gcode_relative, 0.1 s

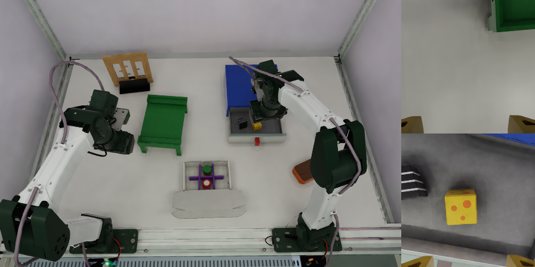R 372 -197 113, 22 0 -98, 20 -98 4, 38. L 250 256 153, 26 -5 -97, -17 -98 0, 47. Camera -168 6 954, 50 0 -87, -1 -100 -1

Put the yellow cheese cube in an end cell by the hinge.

T1 G91 G1 X0.0 Y0.6 Z-4.7 A-0.2 B0.6 C0.0 S37.0
T2 G91 G1 X0.0 Y0.0 Z0.0 A0.0 B0.0 C0.0 S47.7
